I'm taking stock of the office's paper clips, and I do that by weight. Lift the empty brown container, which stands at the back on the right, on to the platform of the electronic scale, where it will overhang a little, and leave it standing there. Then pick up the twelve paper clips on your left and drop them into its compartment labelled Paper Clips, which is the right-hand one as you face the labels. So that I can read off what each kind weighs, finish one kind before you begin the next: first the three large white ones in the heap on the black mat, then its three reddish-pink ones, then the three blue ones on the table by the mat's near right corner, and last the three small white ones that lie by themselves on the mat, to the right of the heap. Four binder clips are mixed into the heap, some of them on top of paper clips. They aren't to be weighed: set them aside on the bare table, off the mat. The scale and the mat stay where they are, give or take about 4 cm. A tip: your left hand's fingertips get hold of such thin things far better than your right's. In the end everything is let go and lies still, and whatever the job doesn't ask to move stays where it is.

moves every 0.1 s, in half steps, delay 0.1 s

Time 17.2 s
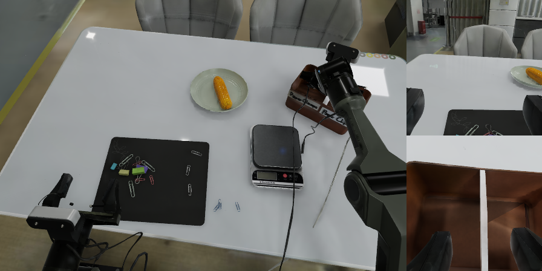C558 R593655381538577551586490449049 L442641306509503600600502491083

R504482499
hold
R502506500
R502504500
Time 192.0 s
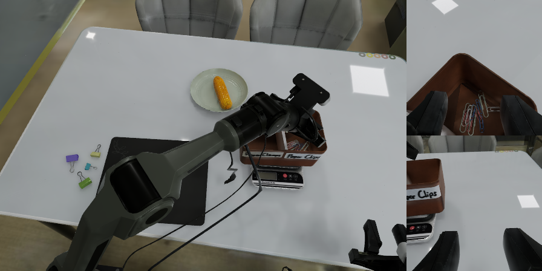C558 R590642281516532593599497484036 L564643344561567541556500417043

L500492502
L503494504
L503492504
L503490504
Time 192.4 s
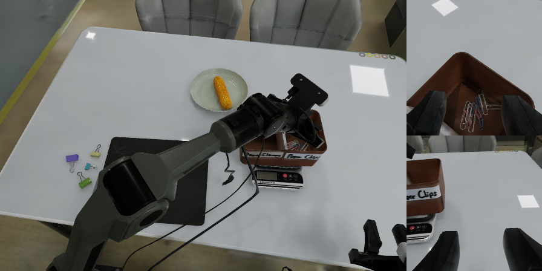C558 R590642281516532593599497484036 L563642343562566542555500417045

L503492504
L500494502
hold
hold
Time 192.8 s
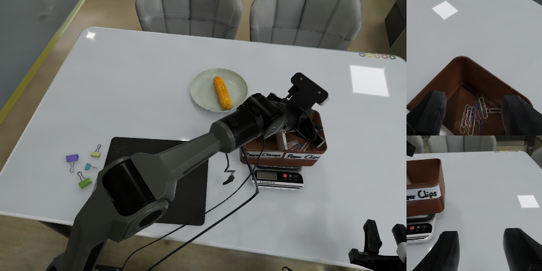C558 R590642281516532593599497484036 L563641343563565542555500417045

hold
hold
hold
L470504501498512514478
L440506502498524527478
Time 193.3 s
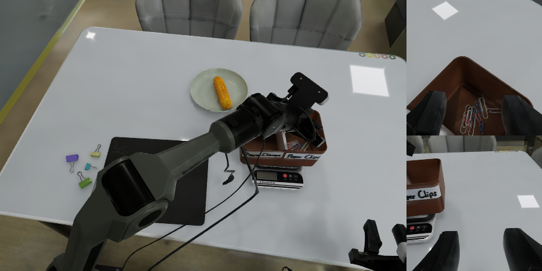C558 R590642281516532593599497484036 L563641343563565542555500417040

L389512501496542545488
L354516499492556560500
L335522494495562566500
L330524488497562565500
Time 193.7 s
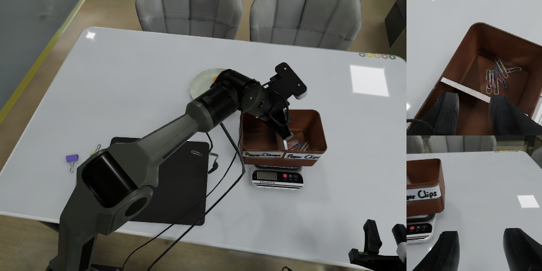C558 R590642281516532593599497484036 L544640346555578529534510407024

L337540485504558560500
L341558483506556558500
L363604483498552557500
L384642483488546559500
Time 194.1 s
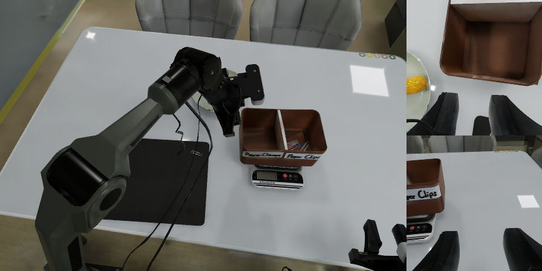C558 R590642281516532593599497484036 L518642347538590521499523403024

L401666480478540559500
L407678479472536560500
L422670481468528552500
L432656479467522546500
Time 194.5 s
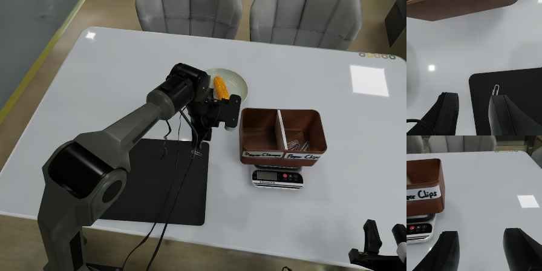C558 R590642281516532593599497484036 L503662347516598511472515405024

L452622478471512533500
L465594473477506522500
L473562472481502517500
L475542472482502515500
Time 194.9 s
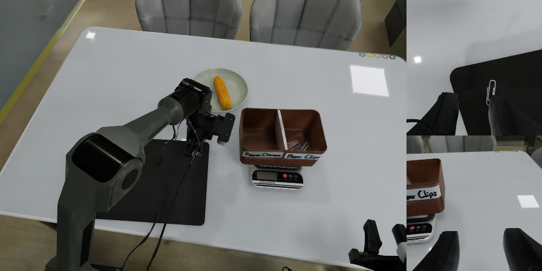C558 R590642281516532593599497484036 L498677347505600505464506407024

L475534470482502513500
L477532470482500513500
L476532468482500513500
L476530468480500514500
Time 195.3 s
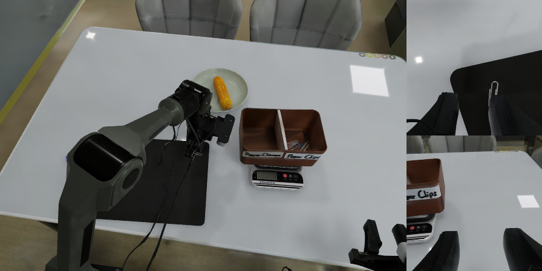C558 R590642281516532593599497484036 L498679348505600505463507407024

L479526469482500513500
L481518475486500511500
L487508484491500508500
L494502491
